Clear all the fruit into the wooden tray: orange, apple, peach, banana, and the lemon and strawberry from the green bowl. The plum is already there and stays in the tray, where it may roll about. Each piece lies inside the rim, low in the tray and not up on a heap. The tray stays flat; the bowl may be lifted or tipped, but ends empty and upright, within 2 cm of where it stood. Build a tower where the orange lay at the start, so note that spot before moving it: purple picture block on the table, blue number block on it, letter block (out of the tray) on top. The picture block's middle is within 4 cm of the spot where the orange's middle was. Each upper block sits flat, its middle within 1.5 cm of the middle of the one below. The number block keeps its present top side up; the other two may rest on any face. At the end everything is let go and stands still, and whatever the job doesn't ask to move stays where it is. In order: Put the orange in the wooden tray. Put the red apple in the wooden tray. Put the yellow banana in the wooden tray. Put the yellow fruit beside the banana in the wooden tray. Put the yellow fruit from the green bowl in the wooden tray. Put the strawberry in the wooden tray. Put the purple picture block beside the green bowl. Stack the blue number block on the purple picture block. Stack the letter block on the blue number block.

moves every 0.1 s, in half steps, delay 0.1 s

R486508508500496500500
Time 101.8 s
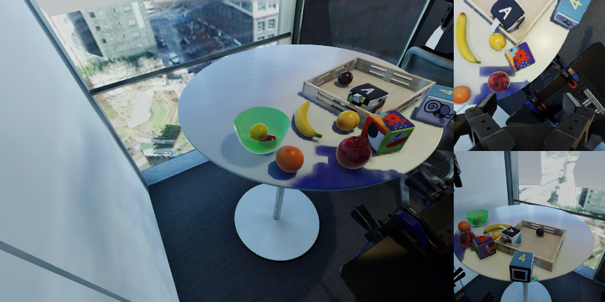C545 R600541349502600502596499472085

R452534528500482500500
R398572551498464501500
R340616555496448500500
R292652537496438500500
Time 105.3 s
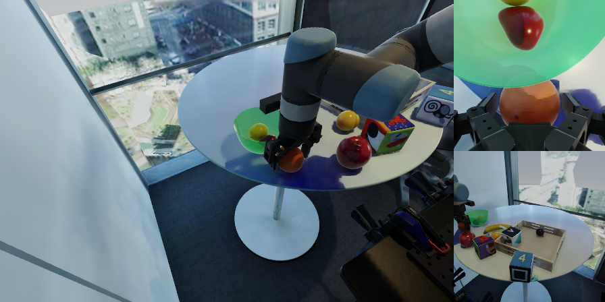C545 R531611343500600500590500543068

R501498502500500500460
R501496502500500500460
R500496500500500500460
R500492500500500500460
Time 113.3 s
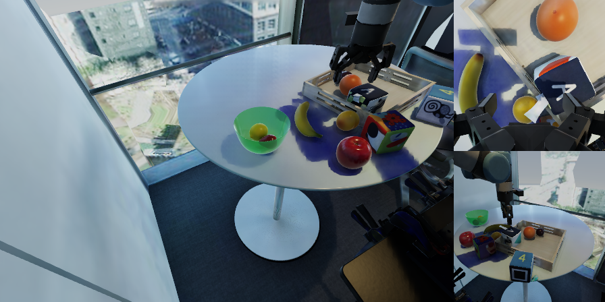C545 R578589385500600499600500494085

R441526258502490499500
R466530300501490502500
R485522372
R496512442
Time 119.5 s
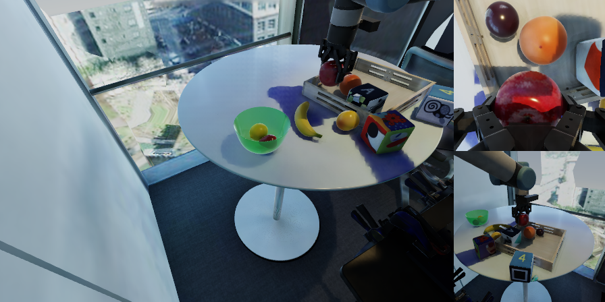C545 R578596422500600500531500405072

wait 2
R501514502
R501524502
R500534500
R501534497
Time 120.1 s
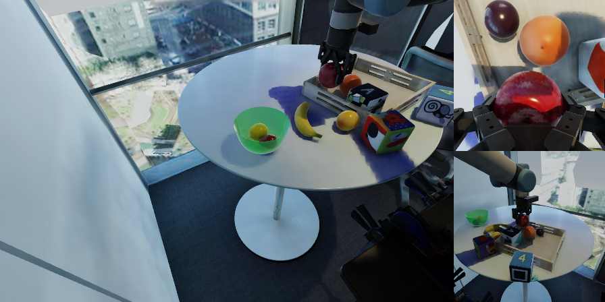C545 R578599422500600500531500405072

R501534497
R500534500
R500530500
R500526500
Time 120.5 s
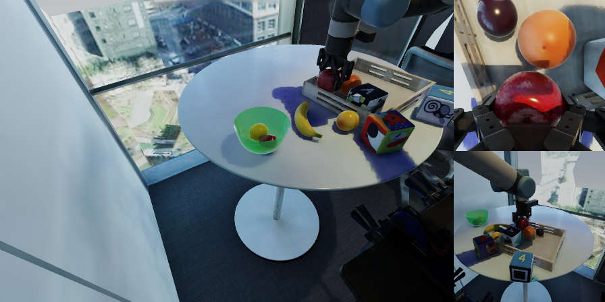C545 R578605422500600500531500405072

R501520497
R499516498
R501510497498500501514
R499506498498500501513
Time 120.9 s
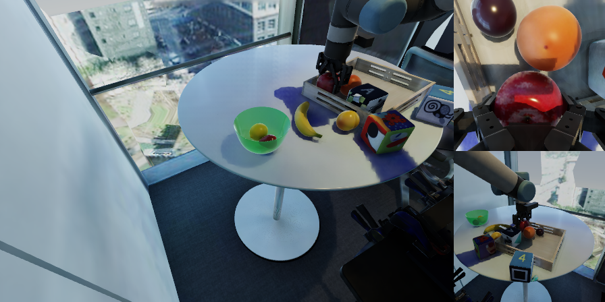C545 R578607422500600500531500405072

R499502498500500500513
R499502498499500498507
R499494498
R499486498
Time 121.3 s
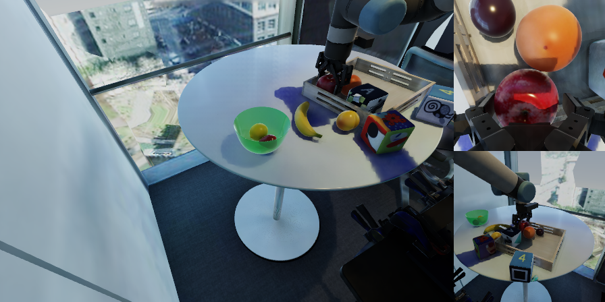C545 R578607422500600500530499405085

R498462501
R498444501
R497426499503496501469
R495424496503492501469
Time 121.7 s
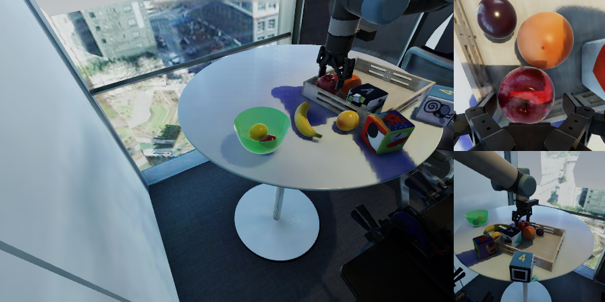C545 R578600422500600499531499405082

R482426485503486501472
R470434473500482500487
R475458478500486500500
R488478491500494500500
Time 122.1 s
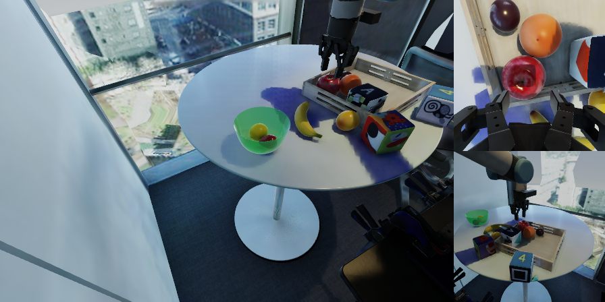C545 R575589418500600499539499408054

R498492501
R498494501
R498494501
R498494501
R498496501
hold
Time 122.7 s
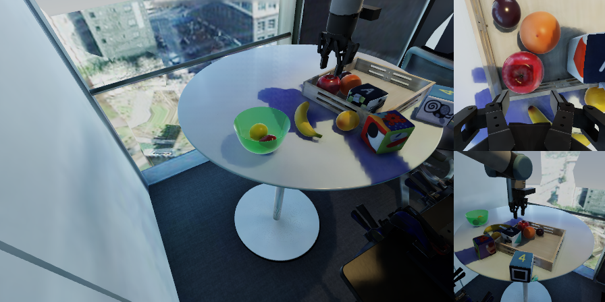C545 R574588418500600499539499408054

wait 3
R495502496500496500500
R482506485500482500500
R463514468500464500500
R447522453500446500500
R436528438500434500500
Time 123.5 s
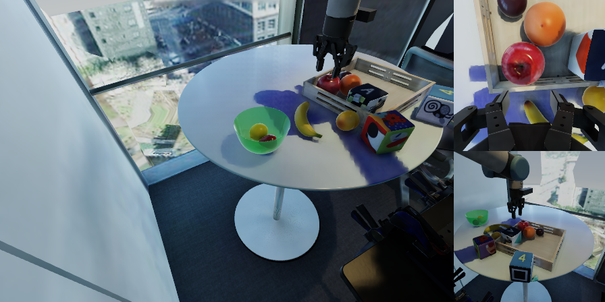C545 R569590414500600500556500417054

R431532429500426500500
R428534422500422500500
R431534422500424500500
R438530423500428500500
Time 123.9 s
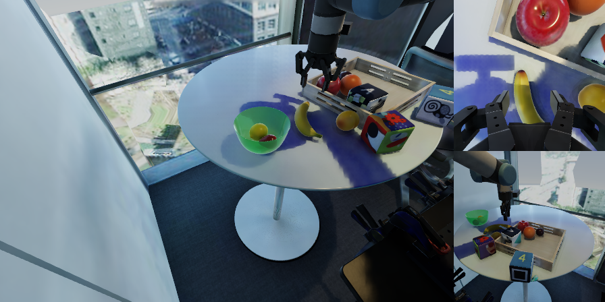C545 R556595401500600500588500452054

R449526433500438500500
R463522445500450500500
R477516465500468500500
R492508482500486500500
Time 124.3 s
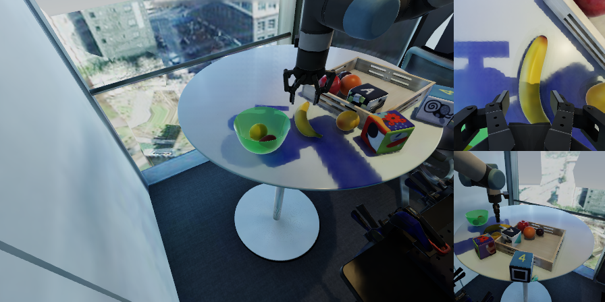C545 R548599391500600500599500484054

R499504494
hold
hold
R501504497
R501504497
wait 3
R502510499
R501520497
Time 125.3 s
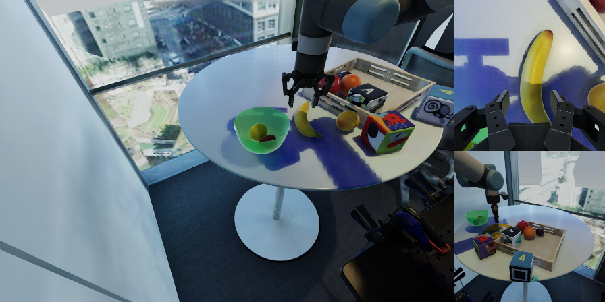C545 R548600390500600500599500485054

R501528497
R502530499
R502530499
R502530499
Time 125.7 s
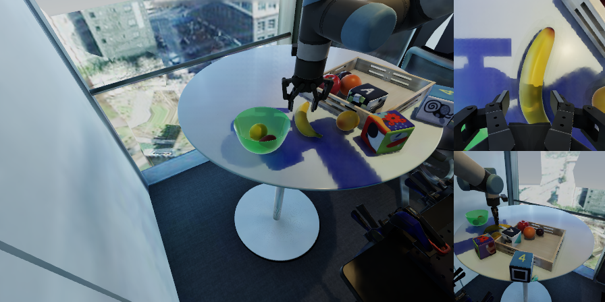C545 R548604390500600501599500485054

R502530499
R500530500
R500532500
R500532500
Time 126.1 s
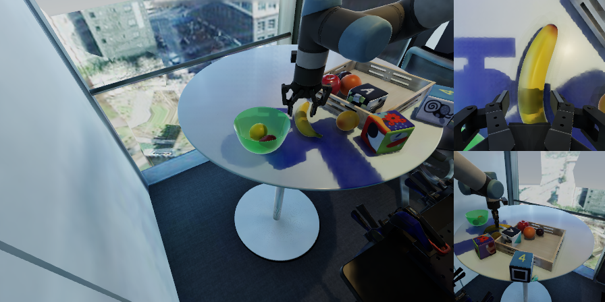C545 R548609390500600501599500485054

R502528499
R502524499
R502514499497500499460
R502508499497500499460
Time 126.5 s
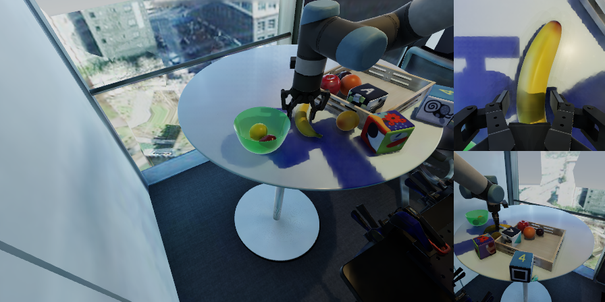C545 R548613390500600500599500485052

R501502502499500498460
R501502502500500500464
R501500502500500500467
R502498499500500500468
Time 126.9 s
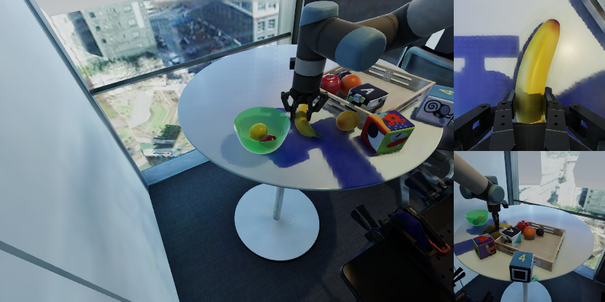C545 R548613390500600500599500485032

R502496499500500500468
R501492502
R501484502
R501476502
R501456502
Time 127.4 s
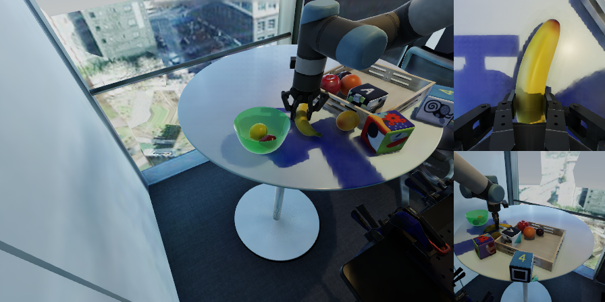C545 R548611389500600499599500485032

R499440503
R507420508502508499490
R512410509502518499490
R529410518502526499490
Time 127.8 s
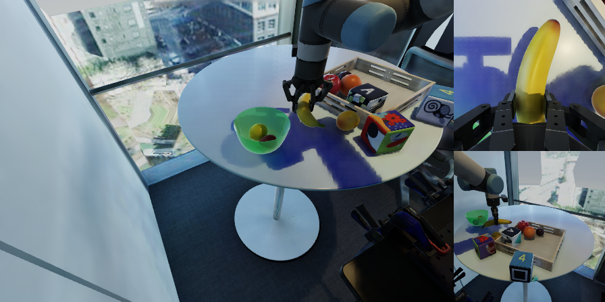C545 R549599390500600499598500480032

R540414525500528500490
R556426532500526500490
R560430534501522502490
R541456522503514501490
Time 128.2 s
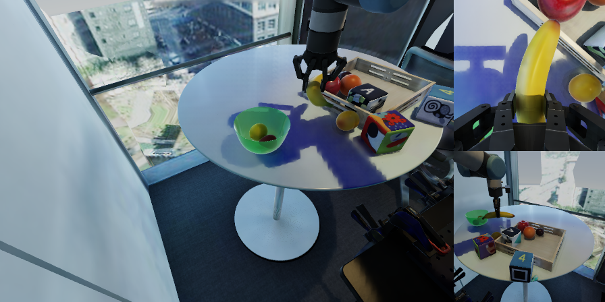C545 R557586394500600499594499465032

R519476512503506501490
R502494503
R502494503
R501496502
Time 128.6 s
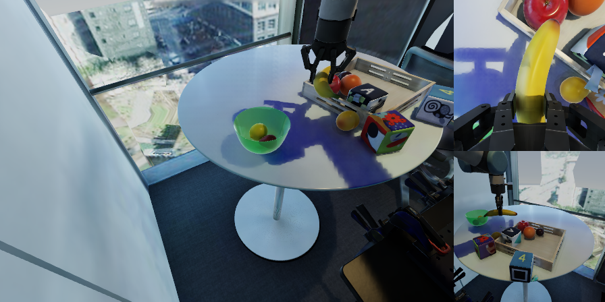C545 R560583396500600500593500463032

R501496502
R501496502
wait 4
R522502517500504500490
R580508562500516500490
R661518612500530500490
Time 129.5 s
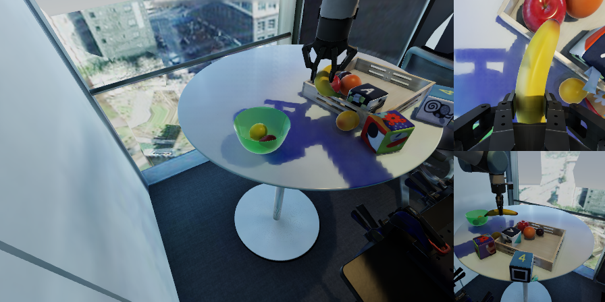C545 R564583399500600500592500460032

R727526638500542500490
R757532629500544500490
R742530599498540501490
R672524559497526499490
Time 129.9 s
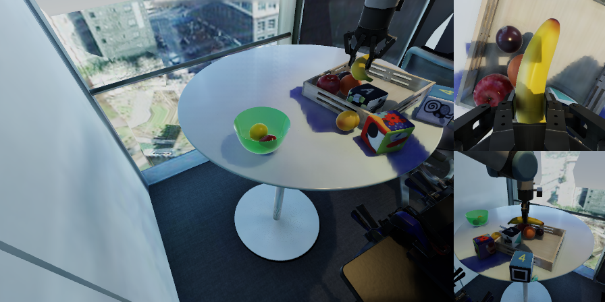C545 R607588422500600501578500437032

R581514524497512499490
R519508505
R497506499
R497506499
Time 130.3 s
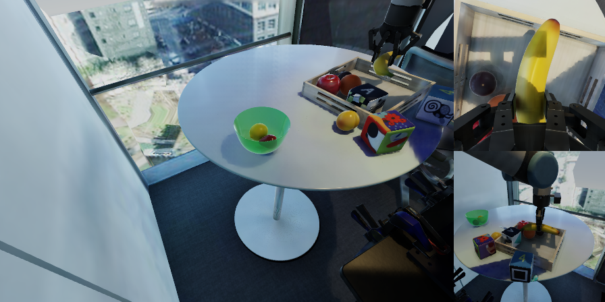C545 R617589425500600500574500433032

R497504499
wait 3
R500510500
R500522500
R499530498
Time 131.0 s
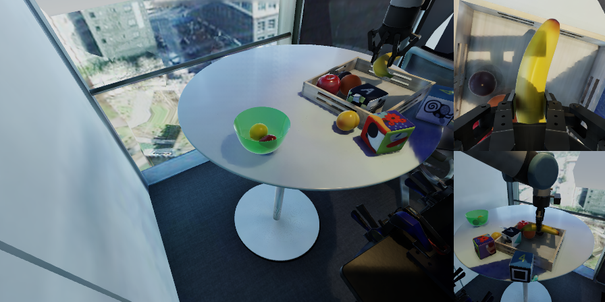C545 R617591425500600499574499433032

R499530498
R499530498
R499532498
R499532498
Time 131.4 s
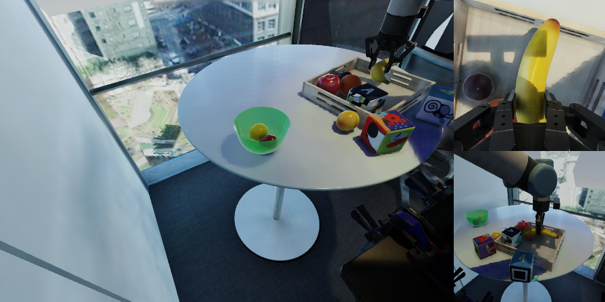C545 R617596425500600499574499433032

R499532498
R499532498
R499532498
R499532498
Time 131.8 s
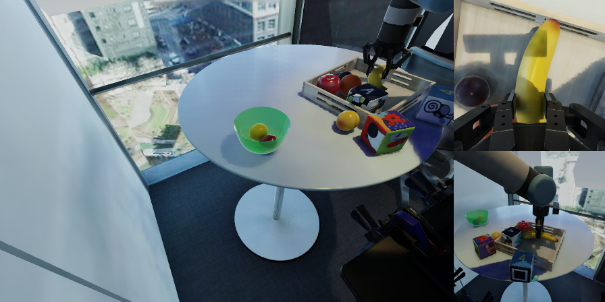C545 R617601425500600500574499433032

R499532498
R498532497
R498532497
R499528498
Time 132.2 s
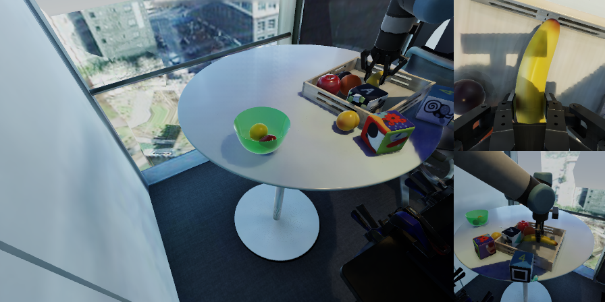C545 R617606425500600500574499433032

R499524498
R499518498
R498514497
R499508498500500500514
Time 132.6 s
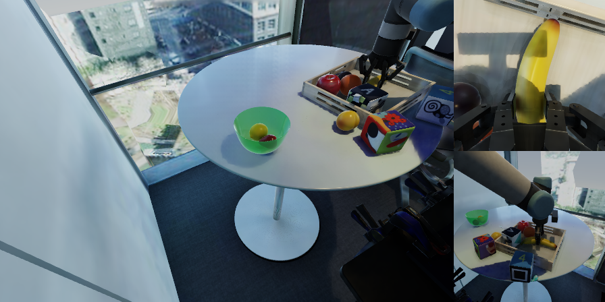C545 R617610425500600499574499433032

R499504498500500500513
R499502498500500500513
R499502498500500500507
R499494498
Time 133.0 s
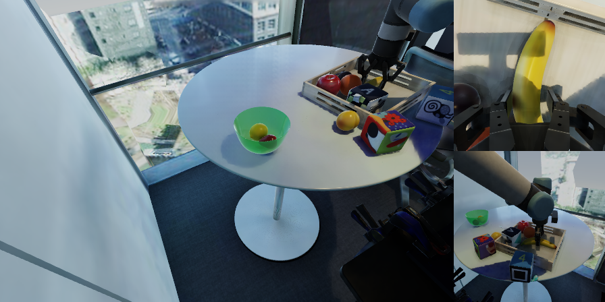C545 R617610425500600500574500433045

R499486498
R499462498
R500444500
R501420502503500501531
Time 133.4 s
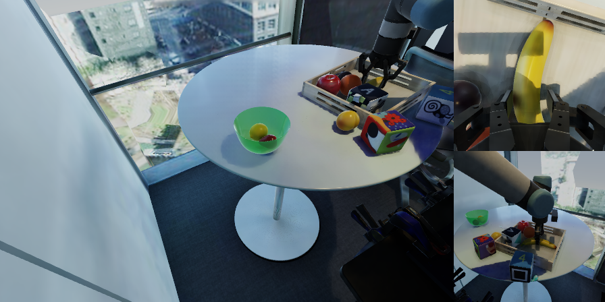C545 R617605425500600499574499433045

R501412502503500501531
R493408492503510498529
R486412485506520494517
R473422470508524493505
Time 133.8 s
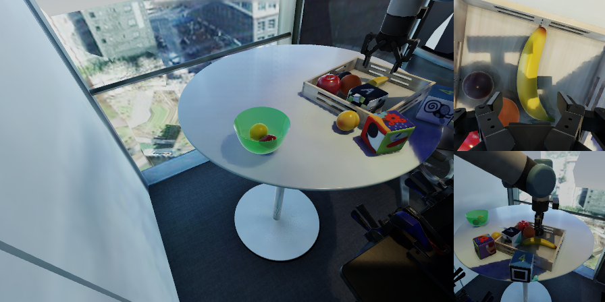C545 R616591423501600500571499429076

R463428461508522493500
R473456470505512497500
R490478487502506499500
R502496499
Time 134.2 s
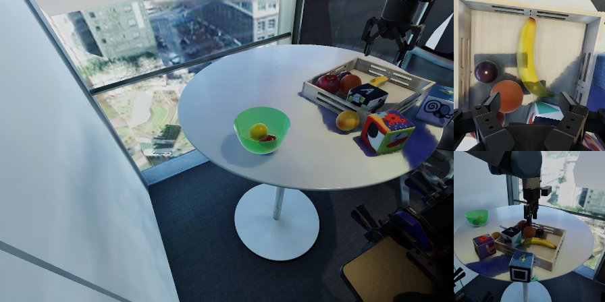C545 R611582418504600503564500423076

R502496499
hold
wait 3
R496500498502502499500
R484502489501506497500
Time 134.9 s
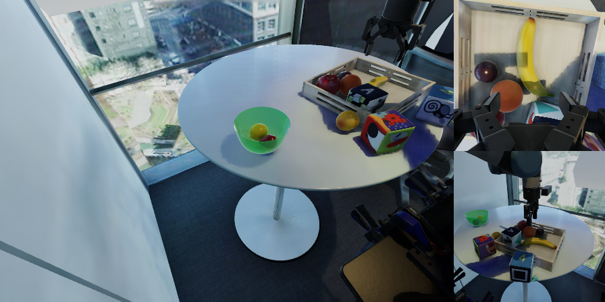C545 R611582418504600503564500423076

R467506475500512496500
R449510460501518495500
R435514448502524492500
R426516437504528491500
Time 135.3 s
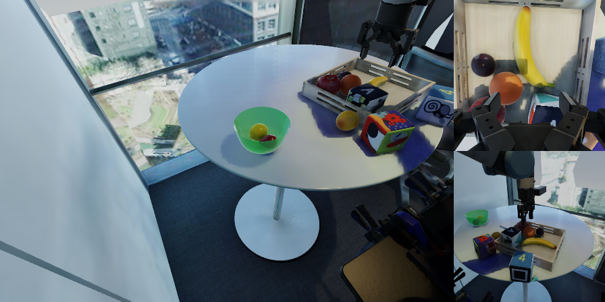C545 R603584412508600504555499417076

R421518428506532490500
R421518421508532490500
R423518417510534489500
R430518416511532491500
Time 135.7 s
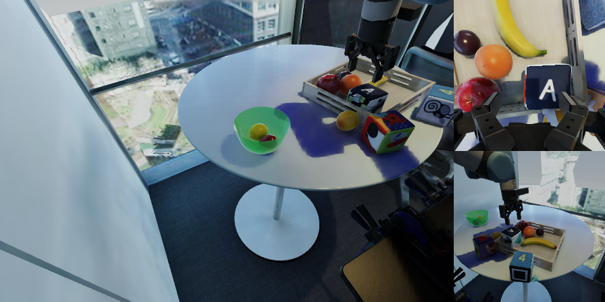C545 R589587399515599505537499407076

R435516418511532491500
R444514421512528493500
R454512430512526493500
R464512440511522496500
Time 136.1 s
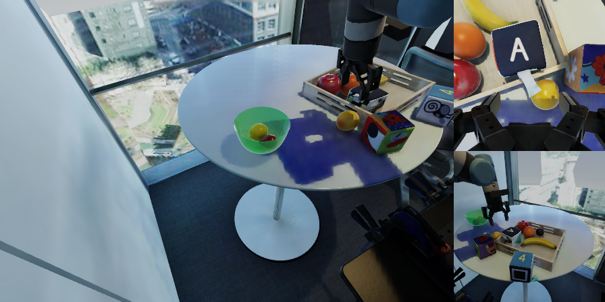C545 R579590384521597509519505402076

R474508455508516498500
R484506472506510499500
R491502489
R496500498
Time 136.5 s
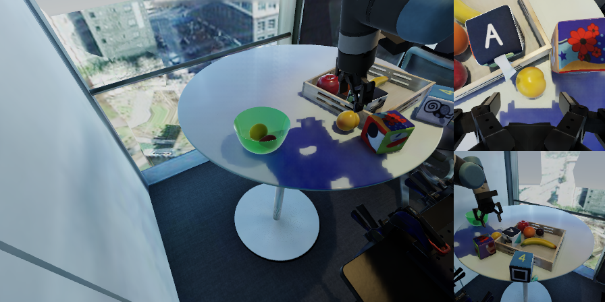C545 R576591378523597511511509401076

hold
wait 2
R503510501
R505520501
R508530502
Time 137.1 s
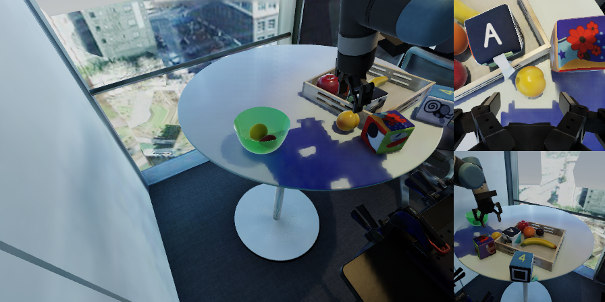C545 R576593378523597512511509401076

R510532501
R511534503498502501500
R511534503
R509534504
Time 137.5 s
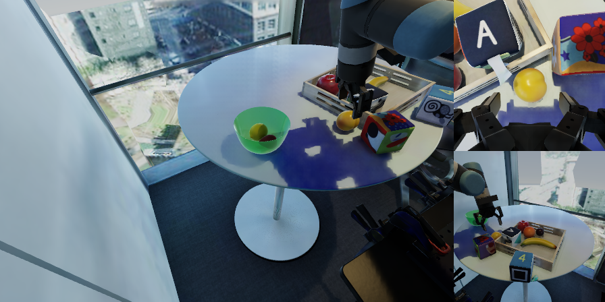C545 R577598379523597511510509401076

R510534501
R511536503
R511536503
R509536504
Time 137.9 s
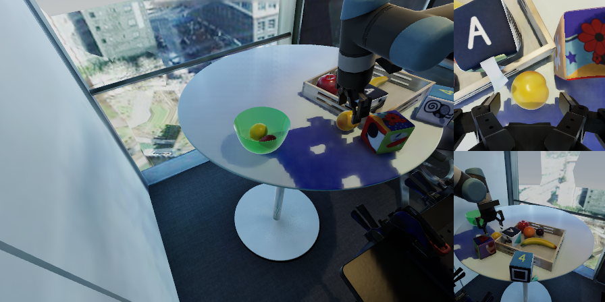C545 R579603380523597512510509401076

R508534502
R508536502
R510536501
R508530502
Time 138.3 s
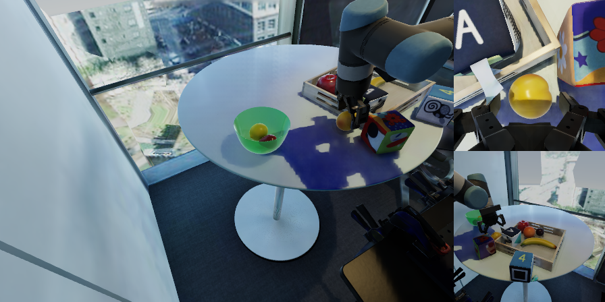C545 R580609380523597512510509401076

R507524500
R504514500499500498460
R502510499499500498460
R502504499499500498460
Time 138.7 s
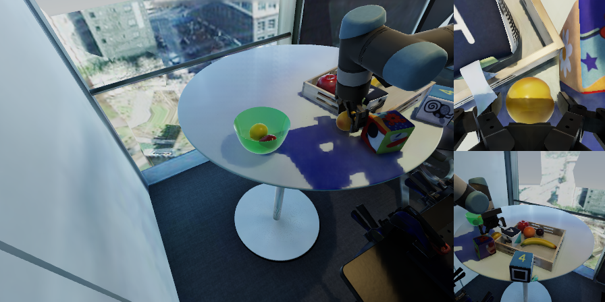C545 R581611380523597512510509401058

R500504500498500501460
R501500497498500501460
R499498498500500500460
R499494498500500500460
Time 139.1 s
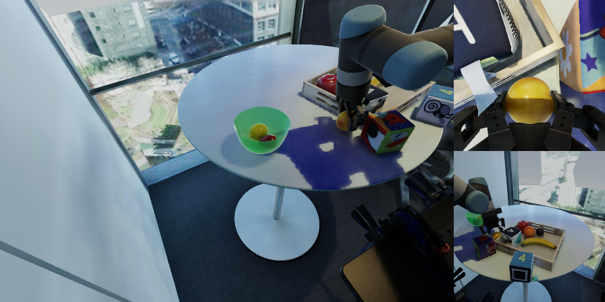C545 R581610380523597511510509401054

R499496498
R496488500
R491482501
R482464501
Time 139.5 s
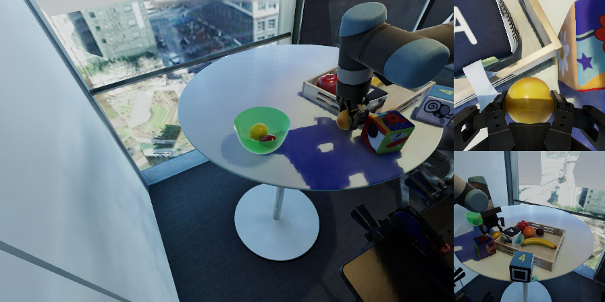C545 R580609380523597511510509401053

R476450503
R465426504
R459412506500502500490
R476400507496512509490
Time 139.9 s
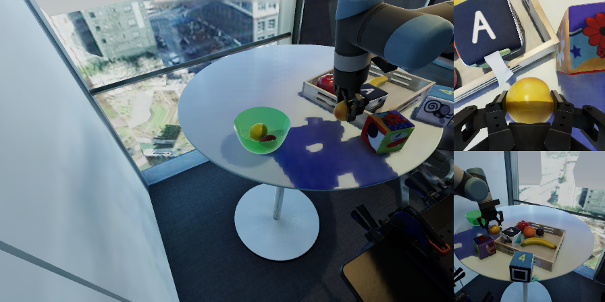C545 R575597380523597511510509401053

R499396510494522517490
R526398517494526522490
R534402522494526522490
R548410530495524519490
